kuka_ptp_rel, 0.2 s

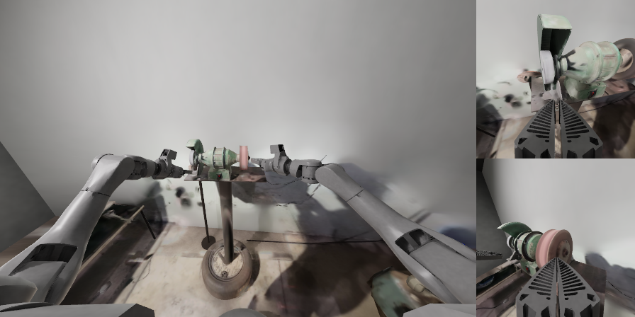R joints -41 -40 -24 -105 58 -36 0, 608 -58 157, 79 57 -24, 55 -82 -13, 0. L joints 49 39 -4 -105 -36 67 -16, 586 311 91, 80 -27 -53, -30 -95 4, 10. Base. Camera -111 23 490, 91 1 -41, 0 -100 0

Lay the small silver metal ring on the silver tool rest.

R: PTP_REL {A1 1.70, A2 0.14, A3 -1.88, A4 2.17, A5 -3.01, A6 1.90, A7 1.58}
L: PTP_REL {A1 -1.52, A2 1.79, A3 1.88, A4 1.17, A5 -2.66, A6 0.01, A7 2.45}
L: GRIP(7.1)
